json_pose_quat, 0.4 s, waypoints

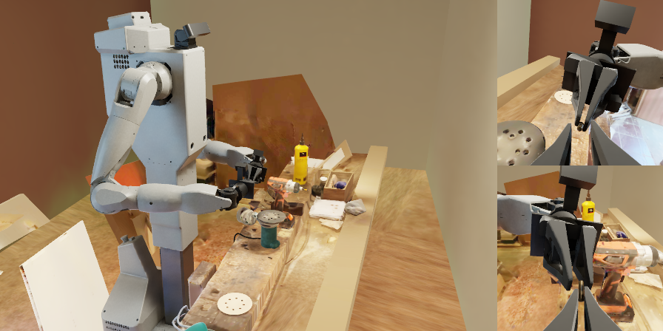R 391 -76 257, 2 100 -7, 100 -3 0, 5. L 389 -47 258, 20 -98 -1, -96 -20 22, 17. Camera 955 -1660 944, -32 88 -34, 94 34 0
{"right": {"position": [0.391, -0.076, 0.257], "rotation": [0.476, -0.524, -0.511, -0.488], "gripper": 0.005}, "left": {"position": [0.389, -0.047, 0.258], "rotation": [0.502, 0.597, -0.388, 0.492], "gripper": 0.017}}

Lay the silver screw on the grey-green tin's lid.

{"right": {"position": [0.392, -0.076, 0.257], "rotation": [0.476, -0.525, -0.510, -0.488], "gripper": 0.000}, "left": {"position": [0.390, -0.048, 0.259], "rotation": [0.501, 0.597, -0.388, 0.492], "gripper": 0.011}}
